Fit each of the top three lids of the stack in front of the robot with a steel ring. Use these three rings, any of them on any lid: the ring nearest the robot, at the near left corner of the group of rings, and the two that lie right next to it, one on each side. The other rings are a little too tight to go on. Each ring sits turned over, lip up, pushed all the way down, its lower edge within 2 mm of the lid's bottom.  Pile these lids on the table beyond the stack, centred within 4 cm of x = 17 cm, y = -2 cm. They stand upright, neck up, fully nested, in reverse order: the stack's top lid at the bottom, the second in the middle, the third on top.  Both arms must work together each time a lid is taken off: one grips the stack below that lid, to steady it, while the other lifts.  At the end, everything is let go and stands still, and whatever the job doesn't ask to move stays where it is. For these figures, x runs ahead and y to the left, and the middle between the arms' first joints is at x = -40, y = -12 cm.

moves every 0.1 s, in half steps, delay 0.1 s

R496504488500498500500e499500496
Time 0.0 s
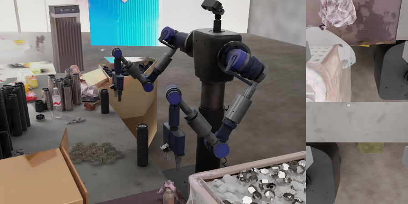C520 R440694798497600499463500593090e492679827 L523694576501600500465501594089e577680591

R487516455497490501500e500500481
R474530408492482504500e499500461
R468542363490474505500e499500444
R471548326489466507500e497496431
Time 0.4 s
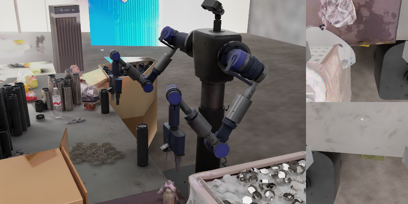C520 R435698784495600495454502589090e491679821 L523694576501600500465501594089e577680591

R482550296487464508500e496492422
R496550275486462510500e496488416
R510546266485460512500e498484412
R528542270486462514500e499480415
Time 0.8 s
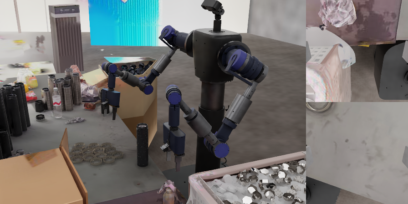C520 R431709739491598482431507572090e490677805 L523694576501600500465501594089e577680591

R539540285488464515500e501476420
R544536307489468513500e502474424
R544530337491474514500e502476435
R540524370493478514500e502478448
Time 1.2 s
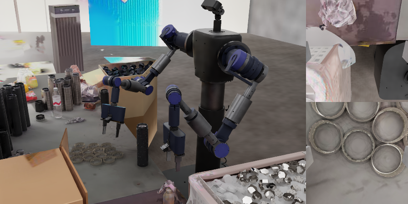C520 R439717694487595470415504552090e490672789 L523694576501600500465501594089e577680591

R531518409497484509500e503482461
R518512449498490506500e502490475
R507506481e503498492
R503504499
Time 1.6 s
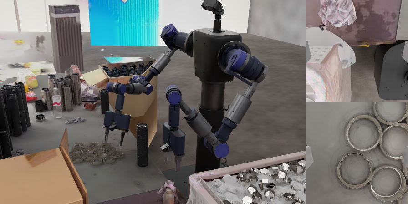C520 R444720677484593466410500543090e491669781 L523694576501600500465501594089e577680591

R501504503
R502504501
R502504501
R502504501
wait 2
L495502507502498501500e499500502
L483506524509496505500e500502506
L470512547520492509500e502506513
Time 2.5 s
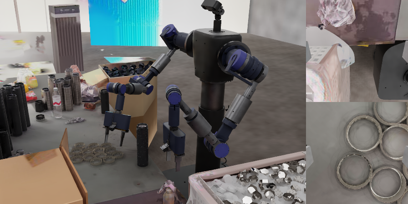C520 R444720677484593466410500543090e491669781 L523694576501600500465500594089e577680591

L457514572528488510500e501508520
L449510594536484513500e502508524
L446502614547480512500e504510529
L447490630554478509500e504510531
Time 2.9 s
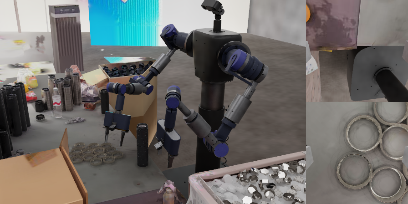C520 R444720677484593466410500543090e491669781 L512696595490596525455473585089e577682596

L449470637557478506500e503510533
L456452639563476502500e504510536
L463436633565478496500e505510534
L472424620565482491500e504508531
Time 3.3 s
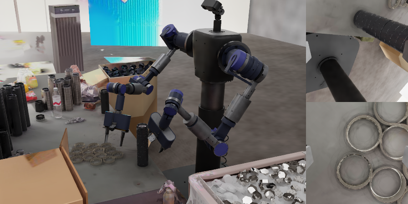C520 R444720677484593466410500543090e491669781 L503690621480579557444443559089e578684602

L480416603562484488500e504506531
L487416583554488485500e505506527
L492424563545492487500e505504523
L498442542534494489500e504504518
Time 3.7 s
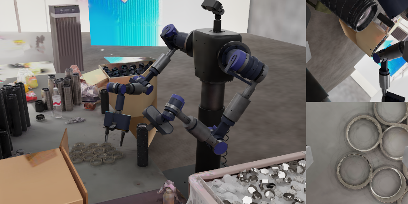C520 R444720677484593466410500543090e491669781 L498671645477545586431430518089e579685609

L500466523519496494500e504502512
L499488508507500498500e503502503
hold
hold
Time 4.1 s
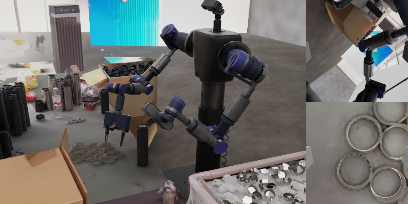C520 R444720677484593466410500543090e491669781 L498665650477535591428431508089e580686611

hold
hold
R500500500500500500460 L500500500508488471500
R499500502500500500460 L500500500516478444500
R500500500500500500476 L500500500515476440500
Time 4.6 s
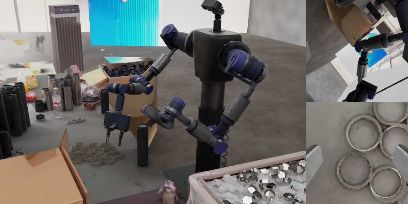C520 R444720677484593466410500543060e491669781 L498664650476534591417444499089e579686611

L500500500516476438500
L500500500517478440500
L500500500515478440500e502500494
L500500500508488467500e503500491
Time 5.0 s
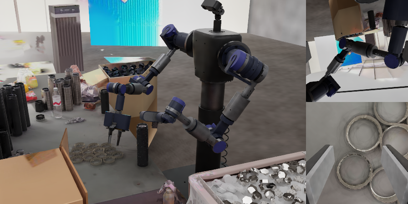C520 R444720677484593466410500543047e491669781 L498664650476534591403491478089e579686613

hold
hold
hold
R499512491e502498494
R496540471e506492479
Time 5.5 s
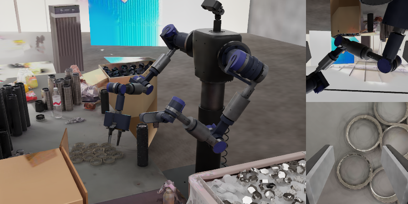C520 R444721677484593466410500543047e491669780 L498664650476534591403500475089e579686612

R496570452e509484463
R499582449e511480457
R504576459e512480460
R503550474e509486474
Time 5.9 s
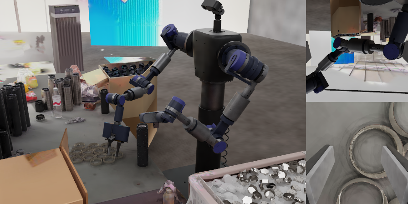C520 R443736668484593466410500543047e493666774 L498664650476534591403500475089e579686612

R502518490e502494488
hold
hold
hold
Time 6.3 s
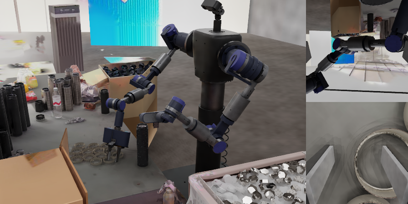C520 R443740666484593466410500543047e494664771 L498664650476534591403500475089e579686612

hold
R500500500500500500495
R500500500500500500495
R500500500500500500494
R500500500500500500494
R500500500500500500494
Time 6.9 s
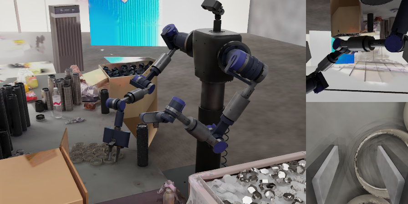C520 R443740666484593466410500543037e494664771 L498664650476534591403500475089e579686612

R500500500500500500494
R500500500500500500494
R500500500500500500494
R501500498500500500494
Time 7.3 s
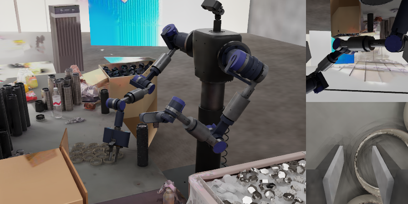C520 R443740666484593466410500543027e494664771 L498664650476534591403500475089e579686612

R500500500500500500494
R500500500500500500494
R500500500500500500494
R500500500500500500494
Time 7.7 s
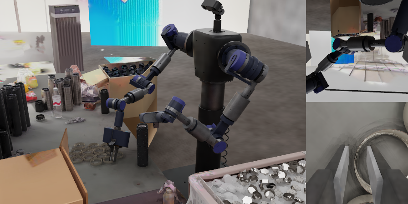C520 R443740666484593466410500543018e494664771 L498664650476534591403500475089e579686612

R500500500500500500494
R499500502500500500495
R500500500500500500495
R500500500500500500495
